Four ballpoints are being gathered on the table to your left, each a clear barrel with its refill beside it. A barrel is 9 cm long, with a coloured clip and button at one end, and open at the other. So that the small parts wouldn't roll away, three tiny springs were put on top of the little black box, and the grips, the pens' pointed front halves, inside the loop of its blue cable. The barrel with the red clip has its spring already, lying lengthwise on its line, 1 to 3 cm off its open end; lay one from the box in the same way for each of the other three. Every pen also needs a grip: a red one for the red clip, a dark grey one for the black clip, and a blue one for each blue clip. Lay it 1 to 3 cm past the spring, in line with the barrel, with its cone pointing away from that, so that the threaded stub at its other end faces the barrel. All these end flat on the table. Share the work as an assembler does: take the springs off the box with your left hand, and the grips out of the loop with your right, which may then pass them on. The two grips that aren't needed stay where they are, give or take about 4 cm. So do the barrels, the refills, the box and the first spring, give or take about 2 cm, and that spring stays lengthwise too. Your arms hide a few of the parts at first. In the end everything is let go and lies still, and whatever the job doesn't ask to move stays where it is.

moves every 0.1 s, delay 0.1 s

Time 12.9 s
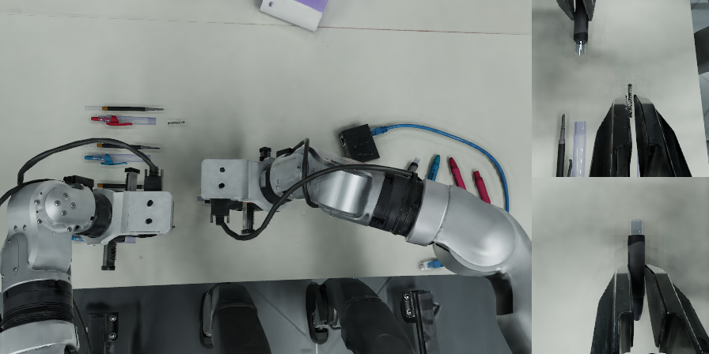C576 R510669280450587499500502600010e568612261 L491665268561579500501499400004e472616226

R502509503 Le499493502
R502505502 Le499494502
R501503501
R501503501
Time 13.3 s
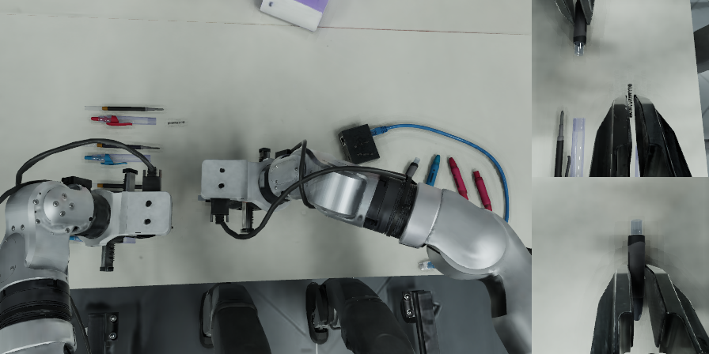C576 R510672280450587499500501600010e568614260 L491665268561579499501498400004e472615226

R501503501
R501502500
hold
hold
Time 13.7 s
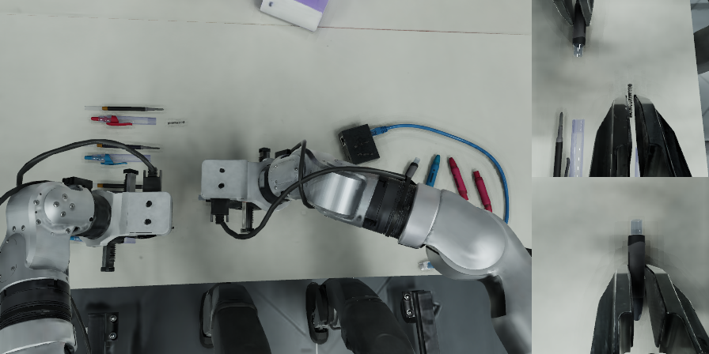C576 R510672280451587500500501600010e567614260 L491666268561579499501498400004e472615226

hold
hold
hold
R502502500
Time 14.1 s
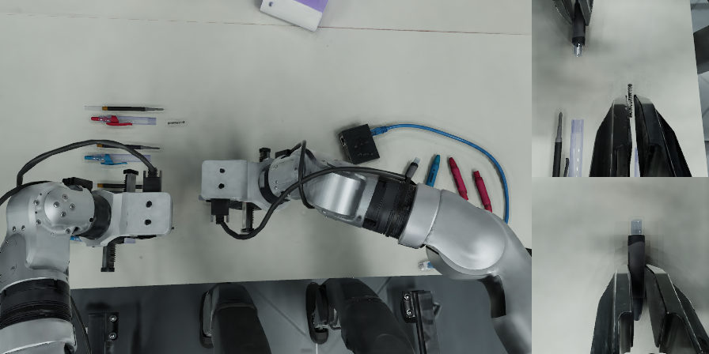C576 R510672280451587500500500600010e568614261 L491666268561579499501498400004e472615226

R505504499
R504503500500500500517
R502501501500501500517
R501499501500501500514
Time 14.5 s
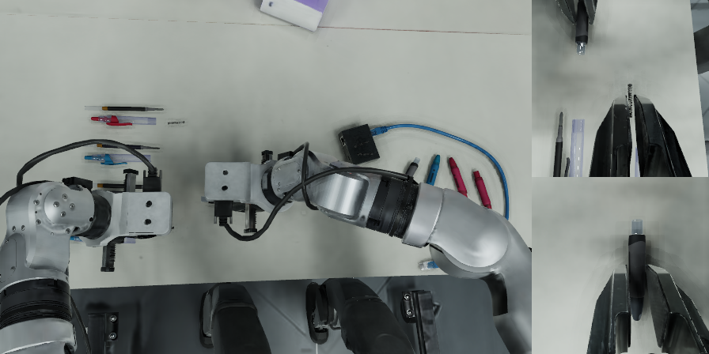C576 R512673280451587499500500600018e569614261 L491666268561579499501498400004e472615226

R500497500
R500484500 L501502505e501498506
R500472500 L503504510e502502510
R503466500501501503512 L506510518500501501497
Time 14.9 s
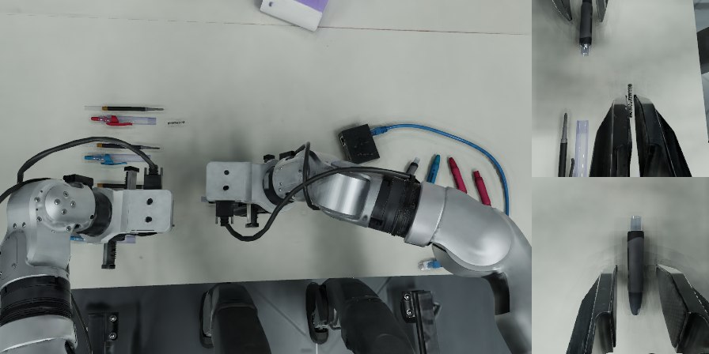C576 R512671281452588501500499600026e570613262 L491665270561579500501499400004e472615228

R507468497501501504512 L508517524
R515478496502502506507 L506519521497500502497
R520486494502502508500 L502519513496499502497
R524493493502504510500 L498517504497499502497
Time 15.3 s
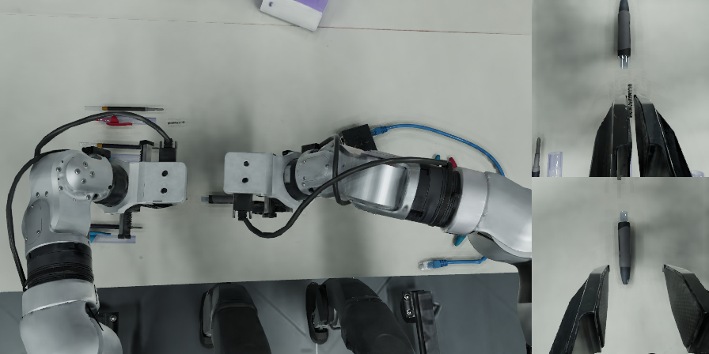C576 R519663282448585506504496600037e581609265 L495670279561579501501501400004e476621235

R524494492503505510500 L499516500
R522492492503506510500 L499512498
R522490493503506510500 L501508499
R523490495503508510500e540514490 L501504499e501496504
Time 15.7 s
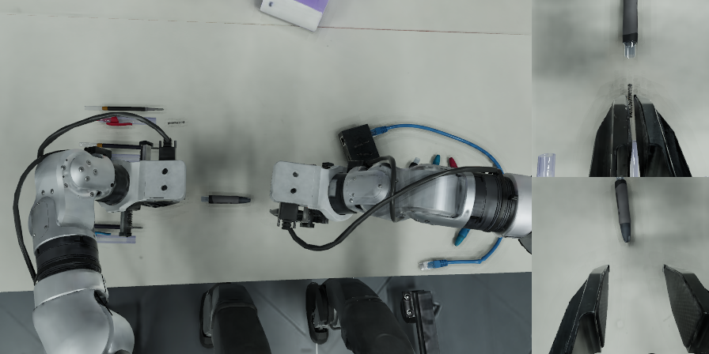C576 R529664280443581512512494599037e595612265 L494673279561579501502499400004e477623237

R523490495503509511500e539515486 L502502499e500495504
R523490496503510510500 L503502498499501499517
R524489499504512509500 L503503498499501499517
R523489498503513509500 L502499500500501500512
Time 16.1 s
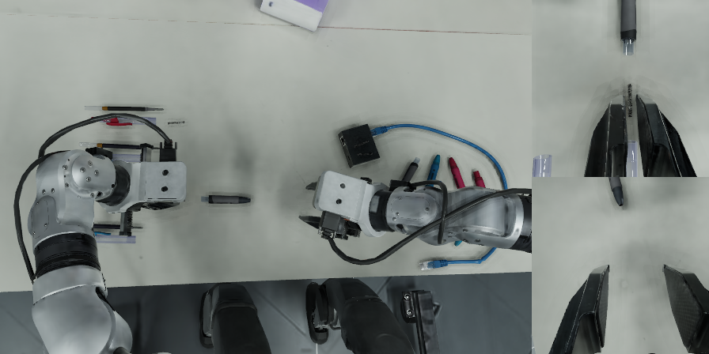C576 R540664278438576522526493596037e609617260 L494674279561580500501499400012e477622238

R524490497502514509500 L501497500
R524490498502515509500 L501485500
R524491498502516508500 L502474500
R525491499502518508500 L510467503500500500507
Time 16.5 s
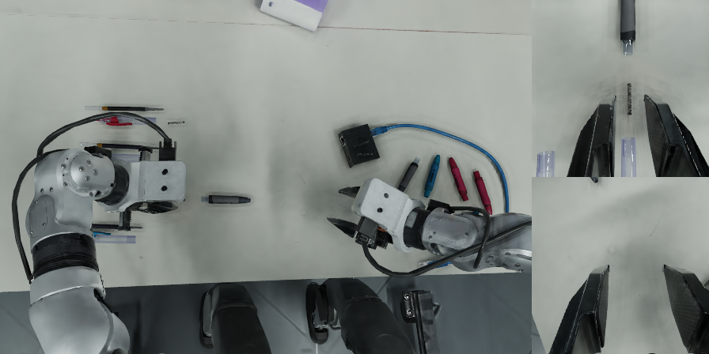C576 R550663277439571535544494590037e620618251 L493671279560580500501499400019e476620238

R526491499501519507500 L519469505499499500507
R526491499501520507500 L532479508499499502500e498478501
R526491499502521506500 L540489511499498504500e501485506
R527493499502522506500 L546499509497498506500
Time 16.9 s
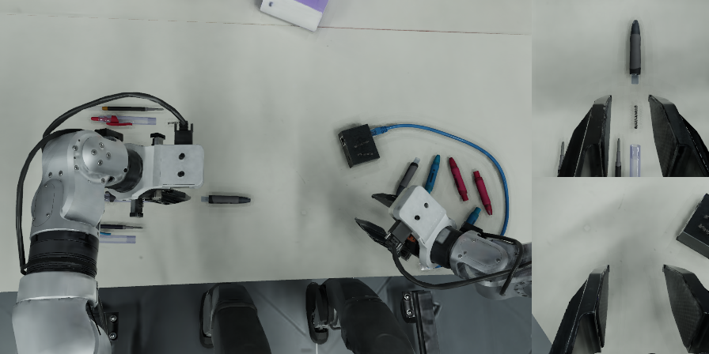C576 R561663276445567550565497576037e628618242 L500661282558582502502501400025e475613237

R527493499502523505500 L547502508496497507500
R528493499502525505500 L547501510498497508500
R528493499502526504500 L546501511498497508500
R529493499501528504500 L545501511498497509500
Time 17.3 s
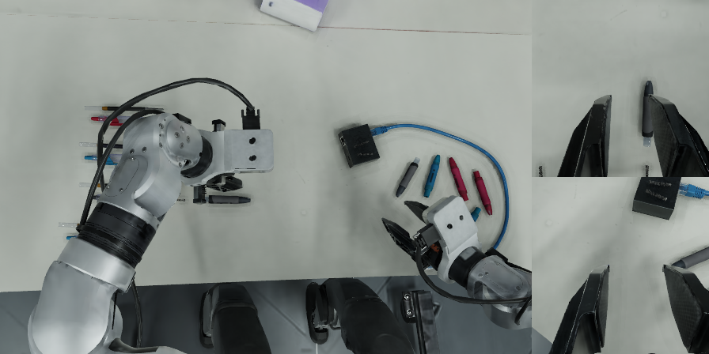C576 R572662275460565564584499554037e632616233 L517660286553585502505499400025e478612243

R529493500502528503500 L544501512498497509500
R531494499502530502500e502510483 L542501512499497509500
R532495499502531501500e501515485 L542500513499497509500
R531493500504532501500 L541501513500497510500
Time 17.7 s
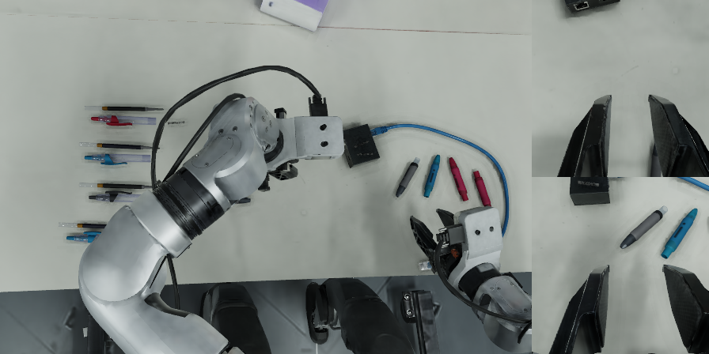C576 R583662274484565574598500520037e633618228 L535659290545589501506498400025e487614255

R531492501505532500500 L541502515500496510500
R532496498504534500500 L536505515500495509500
R534498497504535499500 L533507515500496508500
R533502496503534499500 L521506512501497506500
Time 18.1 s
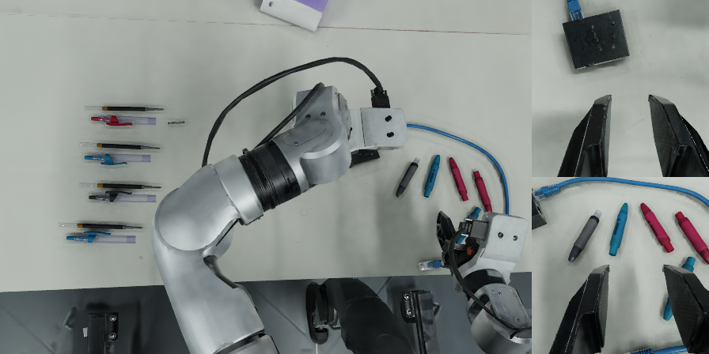C576 R594661273520562576597499475037e628630221 L552660293537593501509497400025e503615264

R532505496503532498500 L513504510502498505500
R528500501504525496500e447557450 L504501507502498503500
R528492507506517490500e464528478 L503499505502500502500
R517495503503507492500 L501497504503500501500
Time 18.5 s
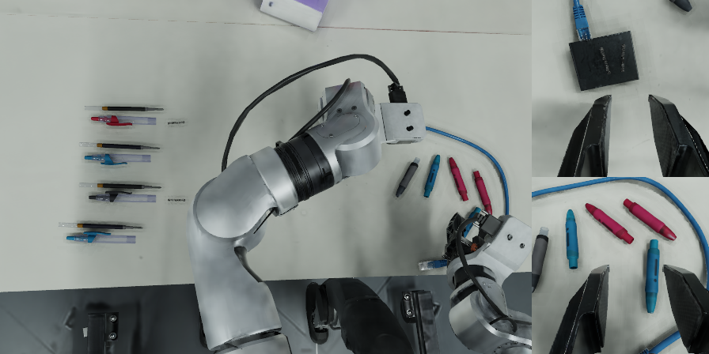C576 R600664272540561568585502448037e616646211 L555662295534594501512497401025e509615266

R507499499501502496500 L502497503503501501500
R502499498 L503497502503502501500
R500500497 L503497502
R500500497 L502497502
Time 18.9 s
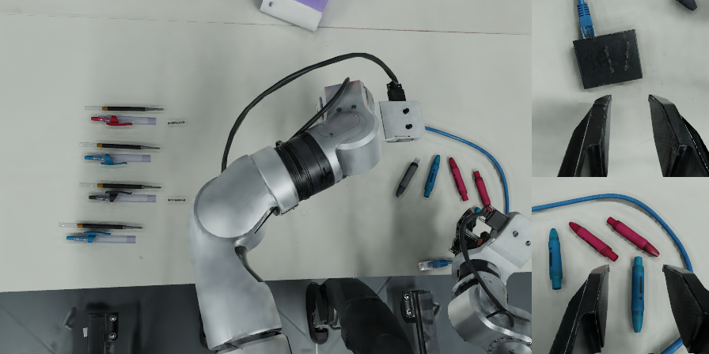C576 R603663273546558567583499444037e613648209 L555662296533594503513498401025e509615266

R500500497 L501498501
R499499498 L501499500
R499499499
hold
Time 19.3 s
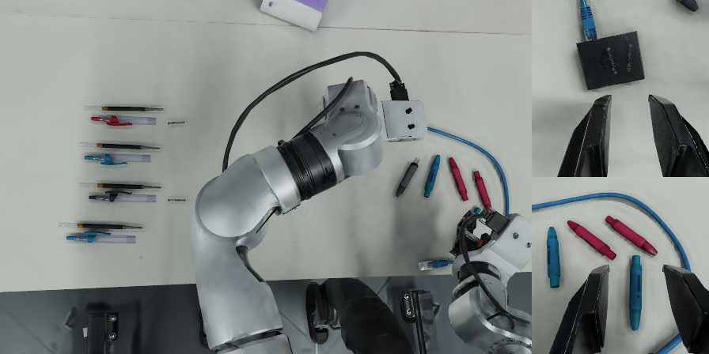C576 R603663273546558567583498445037e614648209 L555662296533594503512499401025e509614266

hold
hold
R500503500499500500488 L503503500500499500487
R501506501499501500488 L506505500500499500487
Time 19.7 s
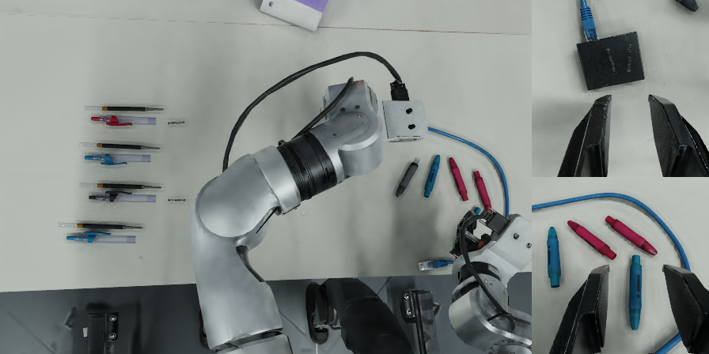C576 R603663272546558568583498445033e613648208 L556662296533594503511500401020e510615267

R502514501499501500492 L513512501500499500493
R504520502500502501500e487505488 L516518503
R503522502e485506486 L516521503
R504520503501502500500 L513521503
